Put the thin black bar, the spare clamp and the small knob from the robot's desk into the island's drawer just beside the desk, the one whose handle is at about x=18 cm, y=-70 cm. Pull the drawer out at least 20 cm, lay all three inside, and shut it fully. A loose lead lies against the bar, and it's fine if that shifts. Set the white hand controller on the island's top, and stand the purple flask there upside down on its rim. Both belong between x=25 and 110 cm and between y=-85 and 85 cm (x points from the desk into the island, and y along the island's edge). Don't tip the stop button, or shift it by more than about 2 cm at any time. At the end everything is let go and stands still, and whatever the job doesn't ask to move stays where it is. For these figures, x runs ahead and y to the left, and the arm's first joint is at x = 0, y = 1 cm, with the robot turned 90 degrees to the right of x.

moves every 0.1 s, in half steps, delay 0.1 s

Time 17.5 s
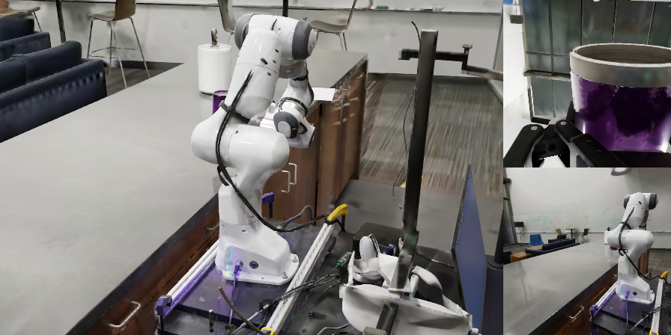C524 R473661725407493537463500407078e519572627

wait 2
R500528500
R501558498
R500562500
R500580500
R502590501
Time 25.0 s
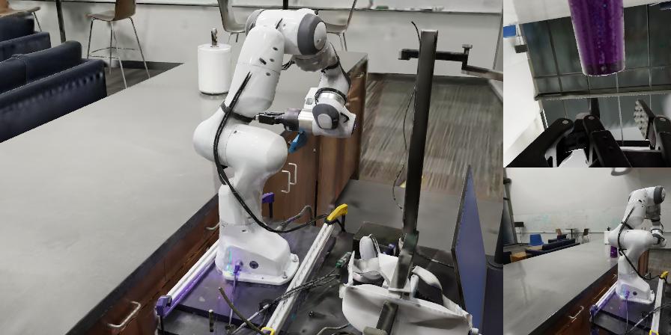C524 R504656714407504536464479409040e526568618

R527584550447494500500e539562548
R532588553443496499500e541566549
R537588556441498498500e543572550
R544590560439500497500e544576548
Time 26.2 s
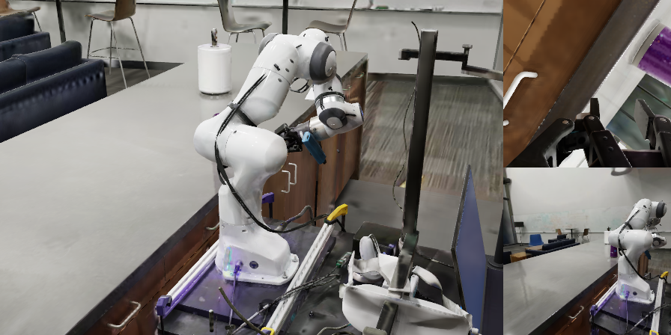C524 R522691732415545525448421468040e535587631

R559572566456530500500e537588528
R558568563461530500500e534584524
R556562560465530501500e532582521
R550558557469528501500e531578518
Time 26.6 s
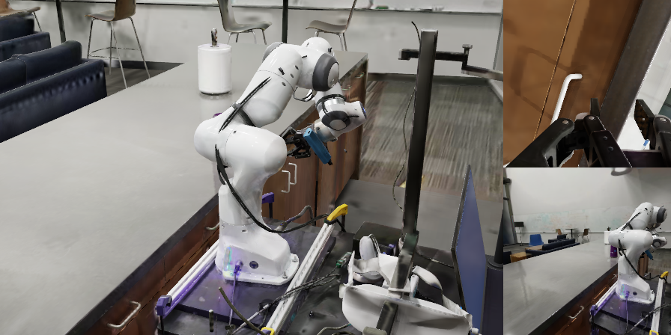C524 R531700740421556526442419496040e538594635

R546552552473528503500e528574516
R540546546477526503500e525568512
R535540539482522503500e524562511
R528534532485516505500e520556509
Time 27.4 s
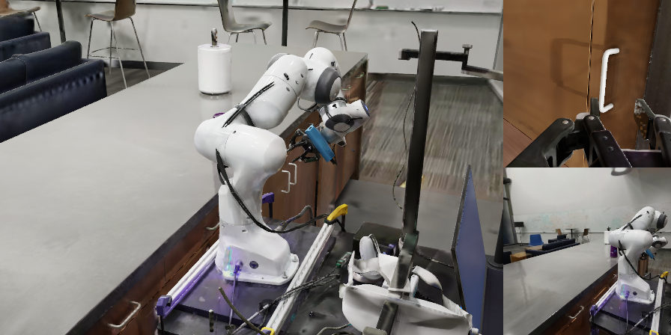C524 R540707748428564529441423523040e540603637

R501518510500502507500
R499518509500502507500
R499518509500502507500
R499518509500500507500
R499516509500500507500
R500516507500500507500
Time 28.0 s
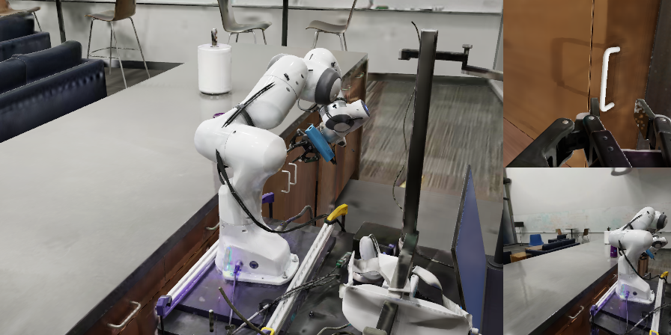C524 R540707748429564529441423523040e540603637

R500516507500500507500
R499516506500500507500
R499516506500500507500
R499516506500500507500
R499516506500500507500
R499516506500500507500
R500516504500500507500
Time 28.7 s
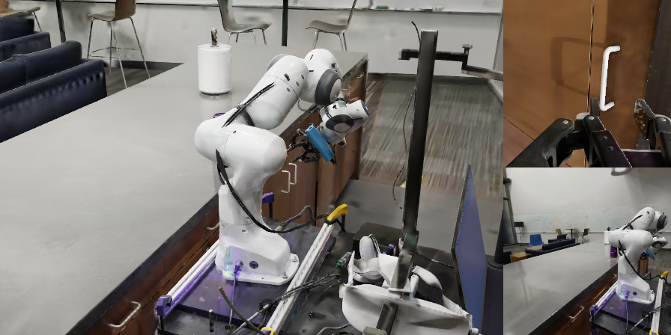C524 R540708749428563529441423523040e541604637

R501512503
R502504501
hold
R496494500
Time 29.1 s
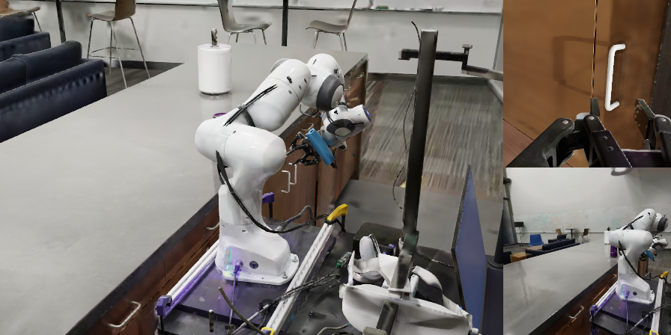C524 R541710749427562530443421523040e542607637

R494492499
R493494496
R494496494
R496496495
R496496495
R496496495
R473514503
R451532513
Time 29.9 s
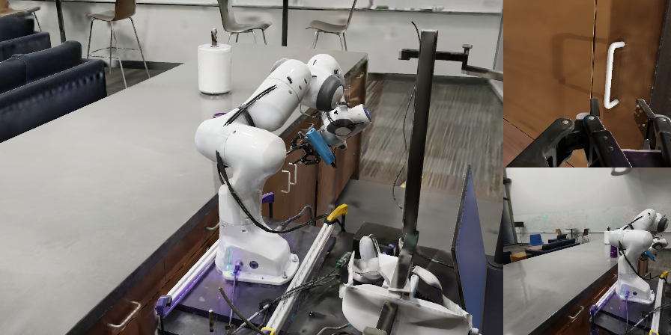C524 R541710750427562530443421523040e542608638

R454532513
R444546521
R442552529
R452544528
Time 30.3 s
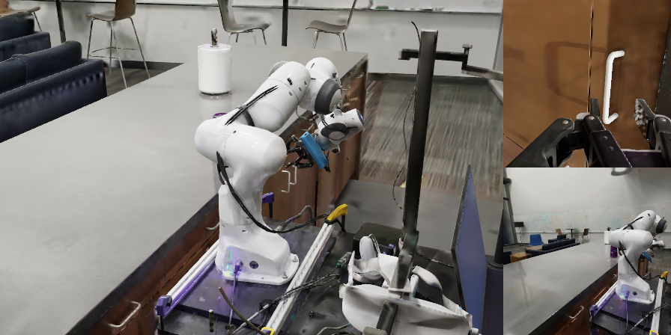C524 R533715751426560528444420523040e541610639

R460538525
R468532523
R474526522
R474524522
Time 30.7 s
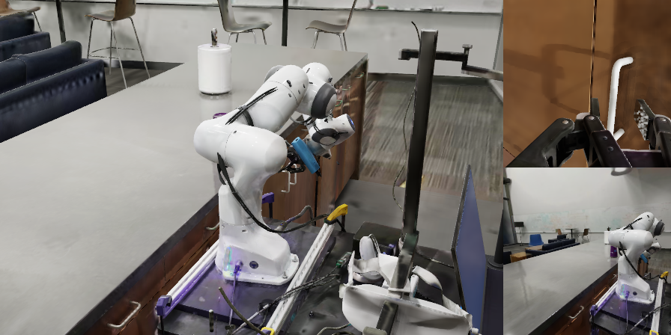C524 R527720753426561528443421523040e539614642

R474524522
R474524522
R480518519
R488510516
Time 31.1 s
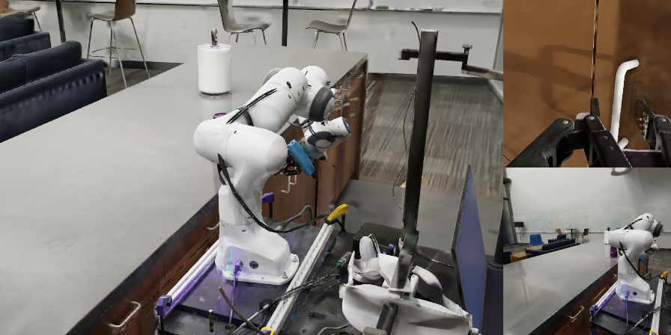C524 R523724755426561528443421522040e537616643

R495504513501506498460
R497500512501506498460
R498500511501504498462
R497500510501504498472
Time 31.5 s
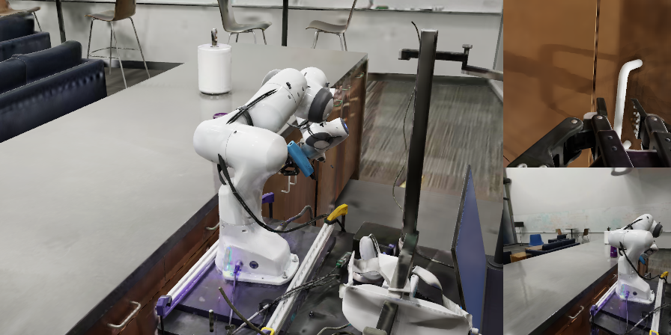C524 R523725755426561528443421523023e537617643

R495500509501504498481
R496502507501504498490
R496502507501504498491
R496502507501504498491
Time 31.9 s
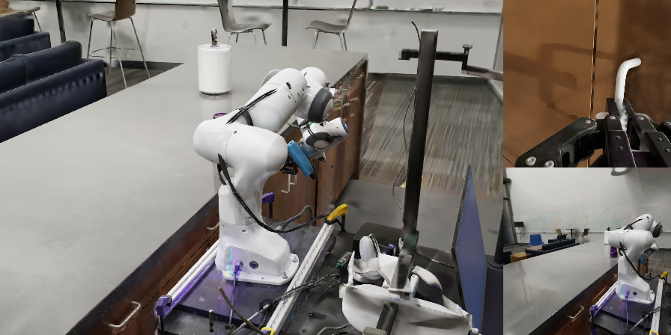C524 R523724756426561528443421523009e537617643

R496502507501504498491
R496502507
R496502507
R496502507
R496502507
R524502495
R553502484
R556502483
R580502472
R598502466
R611502460
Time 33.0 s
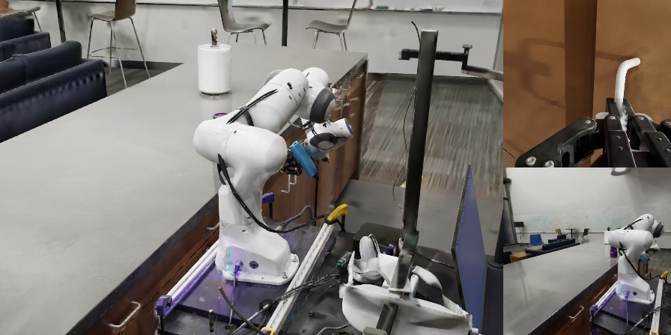C524 R527724754426561529444421524009e539617642

R590502468
R590504468
R587504469
R590504468
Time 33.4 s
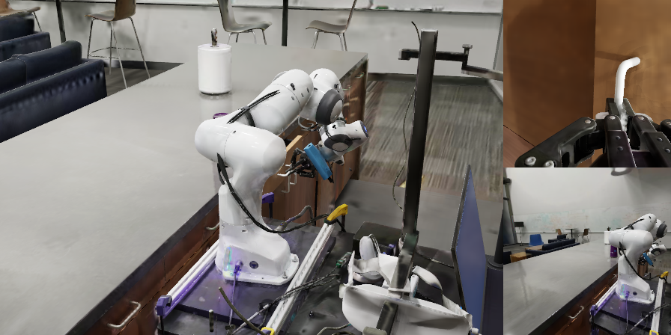C524 R540724748427561530444421525009e543617639

R569504477
R577504475
R583504472
R592504468
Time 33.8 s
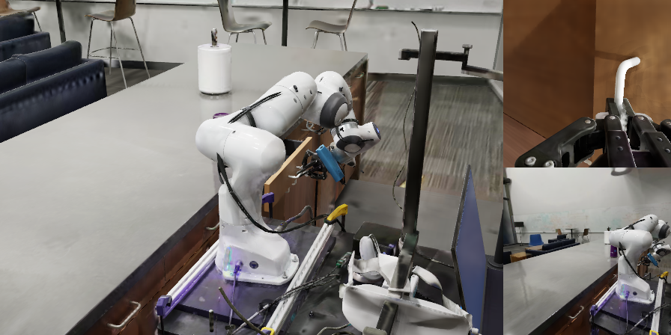C524 R550724744427561530444421525009e547620637

R574504476
R580504472
R584504470
R592504468
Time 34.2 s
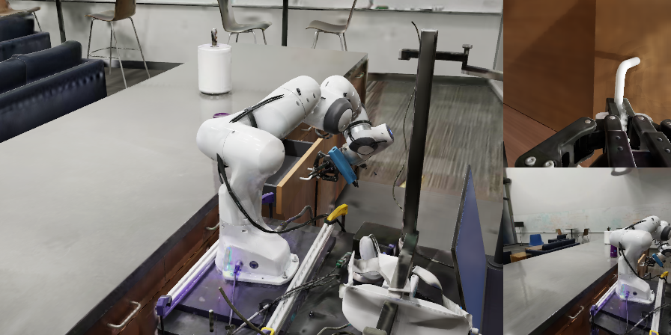C524 R561724740427561530444421525009e550623635

R572504475
R578504473
R583504472
R565504480
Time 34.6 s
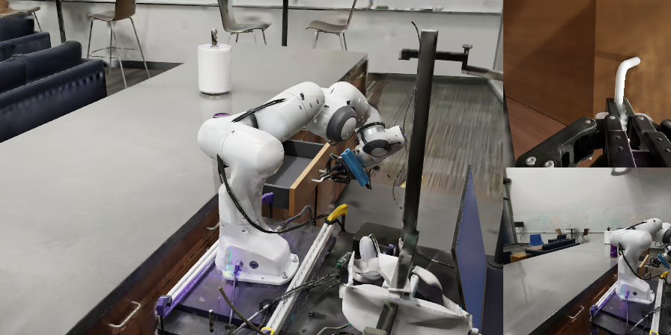C524 R572724735427561530444421525009e553628632

R546504487
R525504496
R509504501499498497527
R501504505499498497527
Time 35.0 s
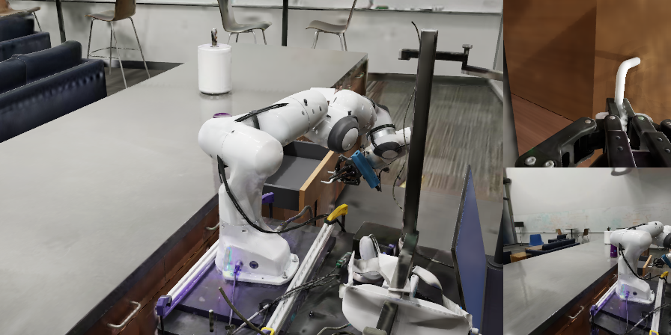C524 R579724733426560531444420524009e555634630

R499504506499498497526
R498504503499496497518
R496504502499496497509
R496502502
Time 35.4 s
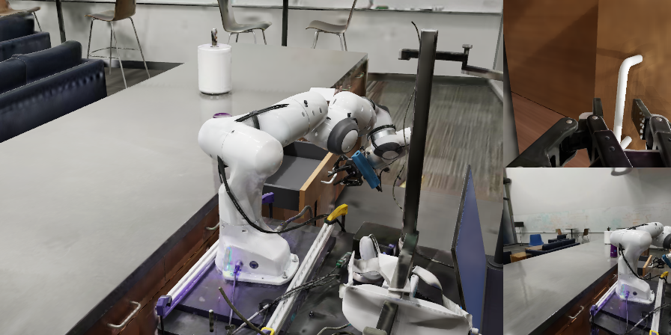C524 R579724733427561531444421524035e555636630

R496500500
R496500500
R497500498
R495500497
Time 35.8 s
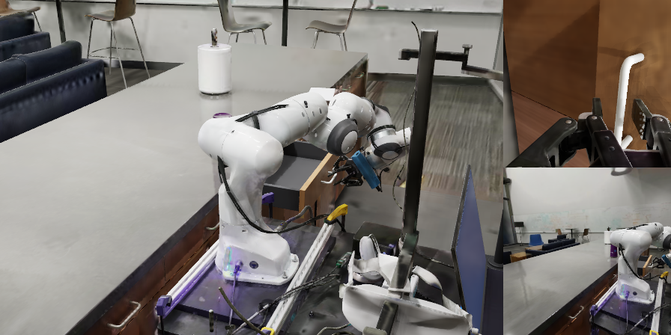C524 R579725734427561531444421523036e555636630

R495500497
R495500497
R516476488
R537454480
R545422457496496495534
R547400439495496493534
R511398425491496488531
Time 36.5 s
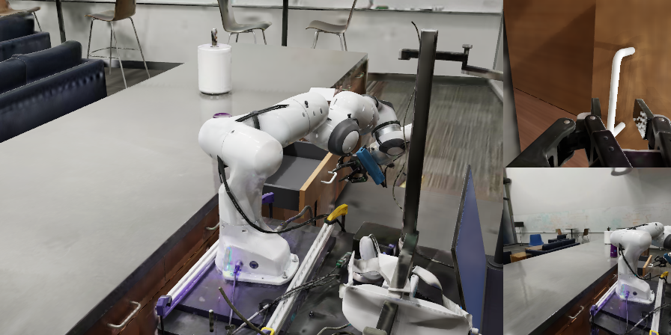C524 R585719732428562532443421523042e556634629

R481412425491494488523
R442416409488492481514
R415418391486492476506
R417446395488492481500
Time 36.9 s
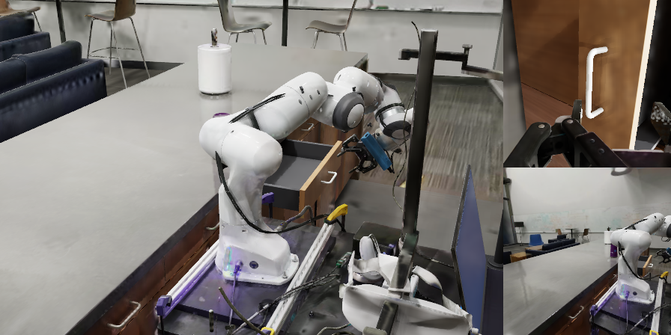C524 R588704729433567532438426525070e556615627

R413486390484492491500
R399504371483494490500
R406482370488496481500
R405440367488496472500
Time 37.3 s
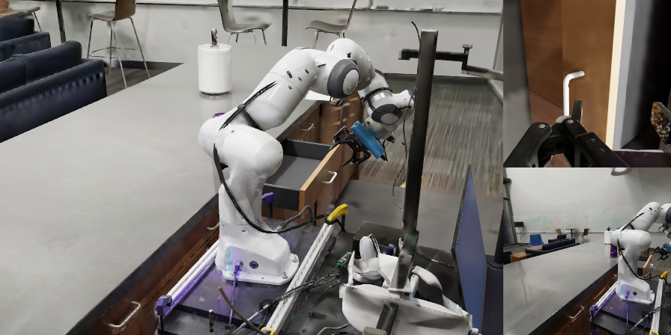C524 R579698720436572527434431528070e550593623

R427432391491496476500
R423416389492496474500
R420414383491498472500
R412414371490500469500
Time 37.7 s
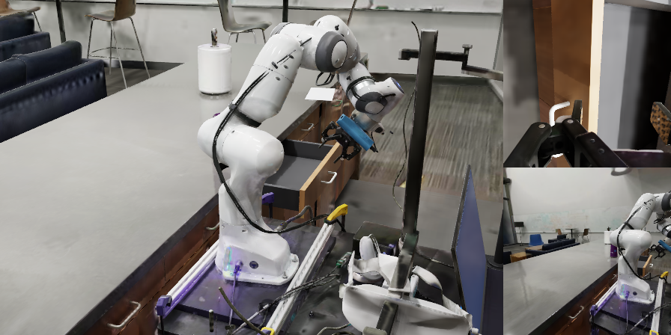C524 R569690709443579522427439530070e539575617

R430434393491500476500
R427430391491502476500
R425428385490502473500
R418420377489502471500
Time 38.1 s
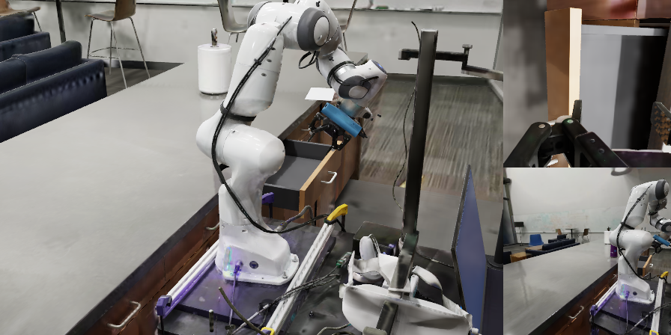C524 R559679698452586518420448532070e525560606

R416418381491502472500
R420420387493502473500
R444444413496504479500
R467470437499504486500
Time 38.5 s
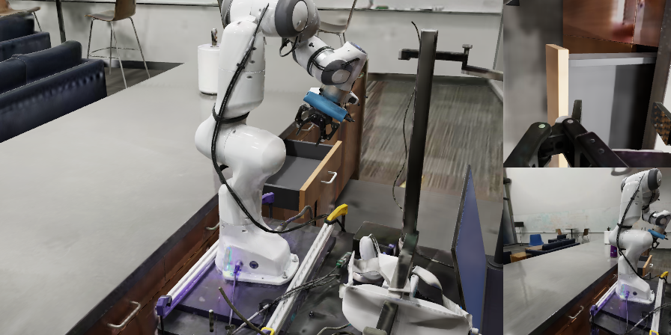C524 R548668686462592513415460534070e511551593

R484492456501502491500
R495506469
R498510476
R498508480
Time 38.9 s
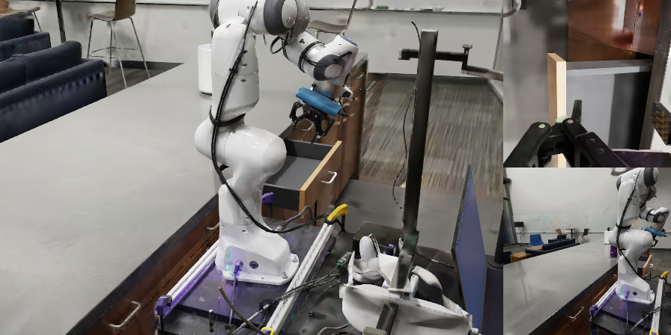C524 R545665682465593513414463535070e505549587

R498504483
R498502483
R500502484
R498502483
R498502483
R498502483
R498502483
R498502483
R497500485
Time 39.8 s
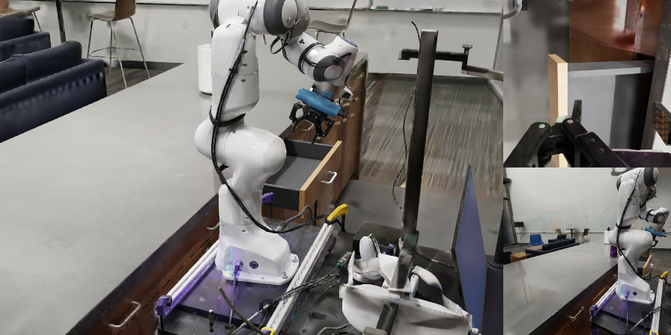C524 R545666681466593513414463535070e505549586

R498498487
R500496493
R500496496
hold
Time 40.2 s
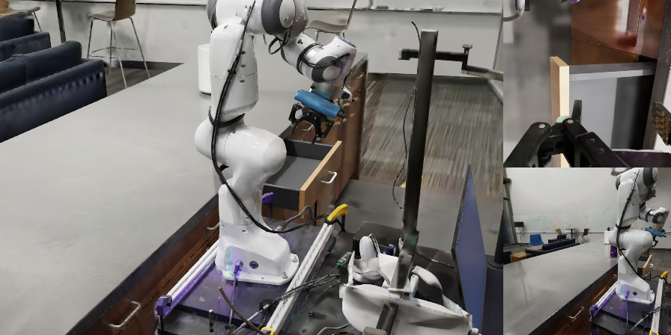C524 R545666679467593513413464535070e503549585

hold
hold
R503502502
R503502502
R503502502
R503502502
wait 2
R513504489499498497500e503500499
R549508450498496492500e498498487
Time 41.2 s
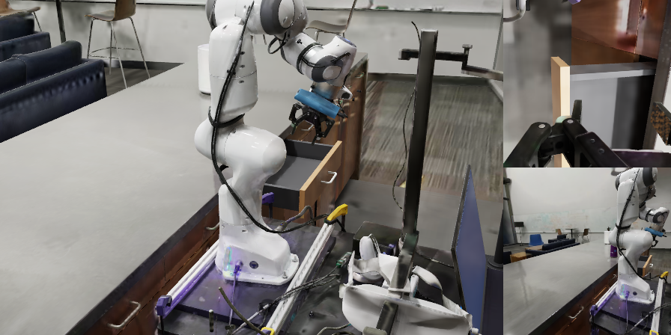C524 R545665679467594513413465535070e503549584

R595512391494492483500e491496467
R636516320490488473500e476494445
R657514251487484470500e456492424
R605506304492488477500e455494433
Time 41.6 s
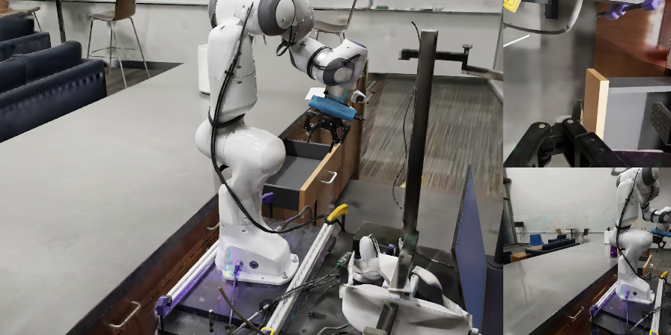C524 R561668662476597507409475533070e503548581

R586504277490484478500e438496427
R568506249484478475500e421500425
R555512204477472475500e406504423
R527506280487480483500e419506440
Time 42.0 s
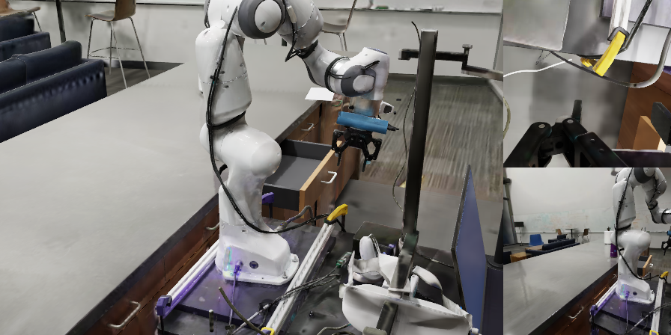C524 R579671625488599496404490527070e498548573

R501508289486478488500e411510446
R482510303485474489500e406514455
R472514304484472491500e404518463
R462514333487476495500e410518472
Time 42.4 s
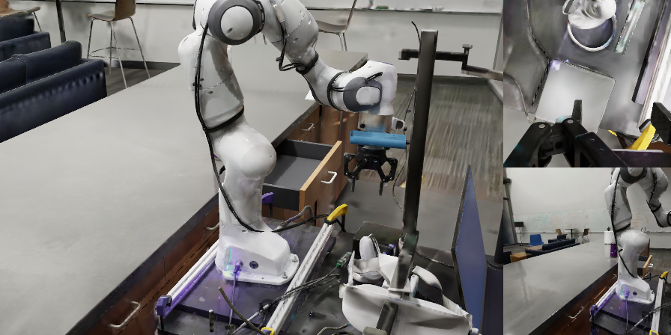C524 R582673590495599484401497516070e488548565

R465508388493482496500e426516481
R477502443498488496500e447512488
R489496480502492497500
R495496493502496497500
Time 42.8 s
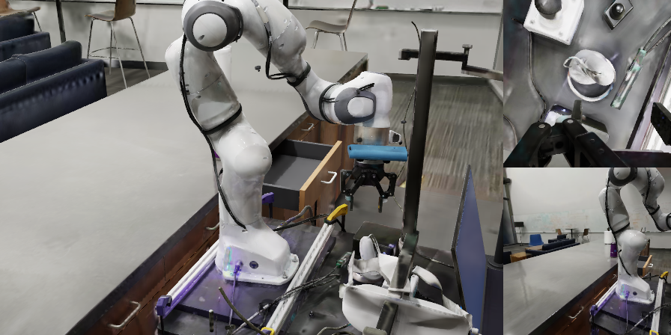C524 R578675572497598478400498509070e480550562

R499496495
R499496495
R499496495
R499496495
R499496495
R499496495
R499496495
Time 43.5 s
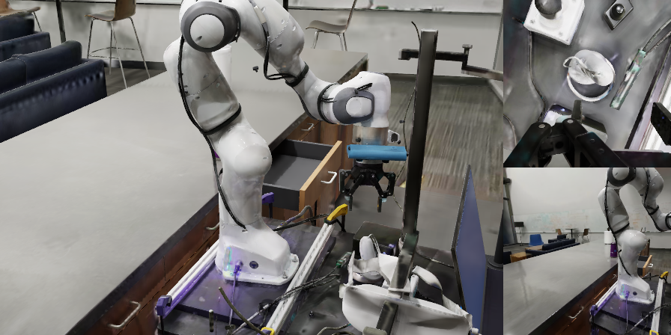C524 R578675572497598478400499508070e479550562

R500498496
hold
hold
hold
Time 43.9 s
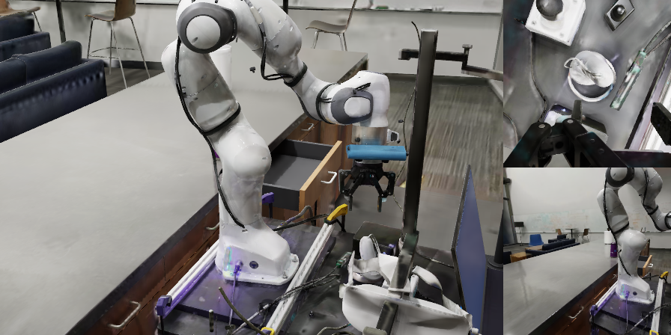C524 R578674572498598479400500507070e477551562

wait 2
R503530490
R505558480500502500500
R505556480
R505572475
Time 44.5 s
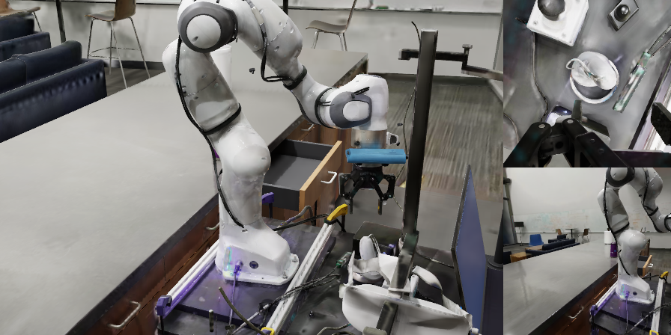C524 R578678570500598480400501507070e479550563

R509580473498506503500
R509574475498506503500
R506568478498508503500
R507560483498508503500
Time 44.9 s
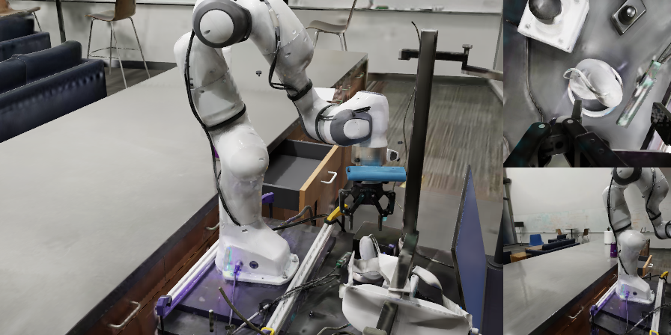C524 R578687567500598480400501507070e488549565

R506552485498508503500
R505548487497508501500
R507544488497508501500
R506544490497506501500
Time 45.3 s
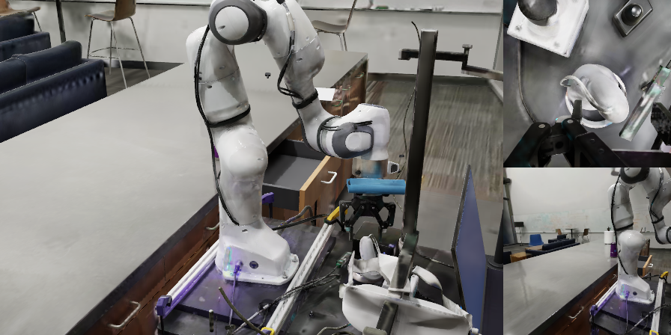C524 R578694565499598480400500507070e496548567

R504544489497506501500
R504544489497506501500
R503534490497508501500
R504524493497508501500
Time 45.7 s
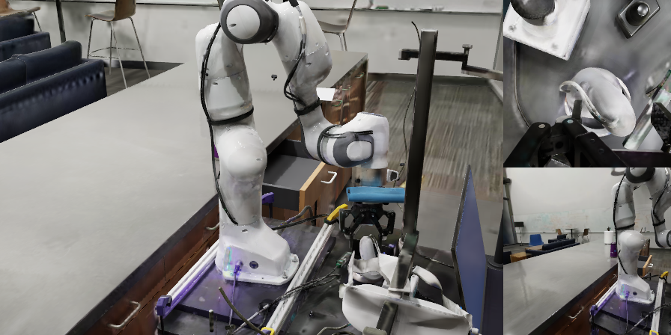C524 R578699564499598480400500507070e502548568

R506514494497508501460
R507508495497508501460
R508504493497506501460
R508504493497506501460
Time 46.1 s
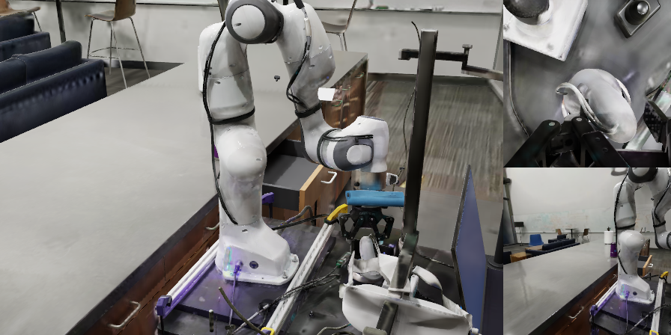C524 R578701564499598480400500507053e505548568

R506506494497506501460
R504506493497506501460
R504508493497506501460
R504508493497506501460
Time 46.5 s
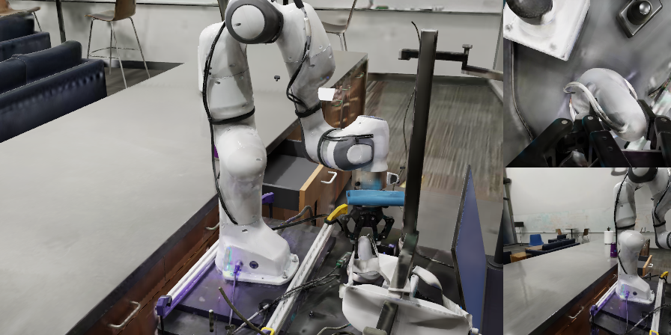C524 R579701564499598480400500507041e505548568

R504508493497508501490
R504508493497508501490
R504508493497508501490
R504508493497506501490
R503472495497506501490
R503438495498506503490
R496398519498506503490
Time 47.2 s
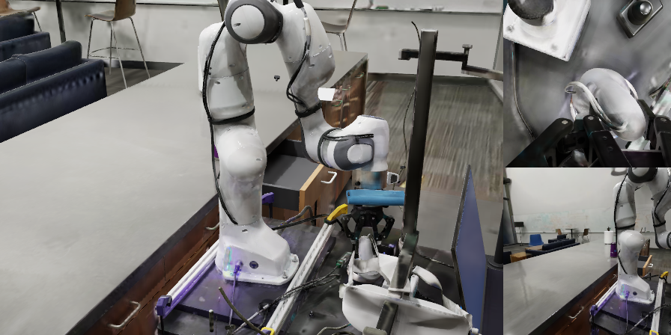C524 R579700564499598480400501508039e503548568

R489366544499504502462e349510455
R482354584500500500462e343518449
R476356611503498499462
R469372614
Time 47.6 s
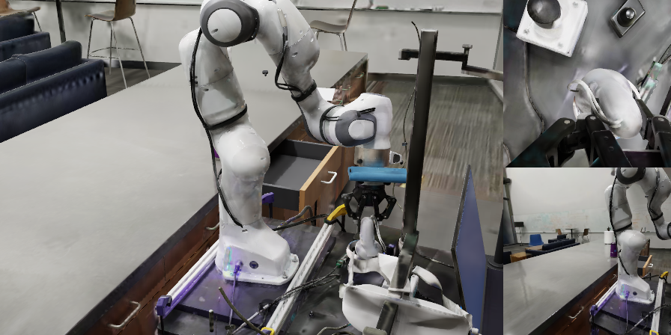C524 R579685569498598478400500509038e489549564

R469388607
R477424572
R484454544
R488476521500506504490
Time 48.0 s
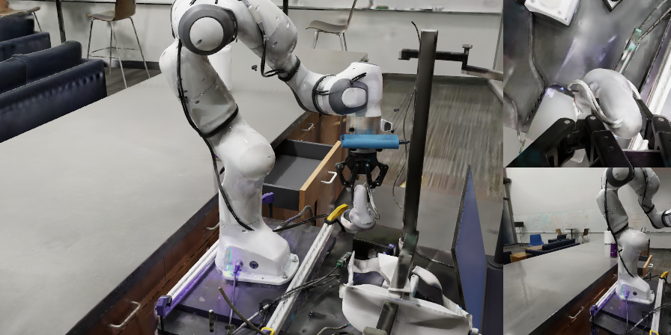C524 R576671582500598479400502507038e476552559

R489486515500506504490
R492486514500506504490
R491486516500506504490
R491486516500504504490
R494486515500504504490
R493486517500504504490
R493486517500504504490
R493486517500504504490
R494486515500504504490
R493486517500504504490
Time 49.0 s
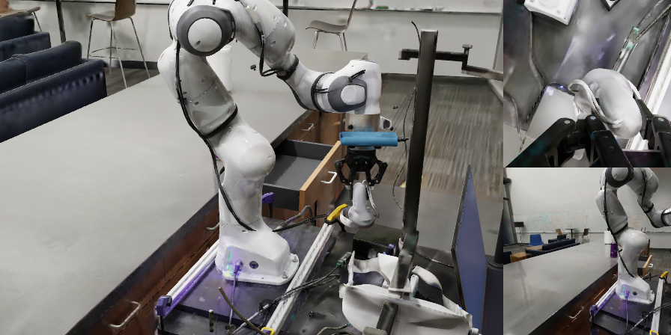C524 R575670582500598479400502508038e475552559

R495488513
R496490511
R496490511
R496490511
R496490511
R496490511
R496490511
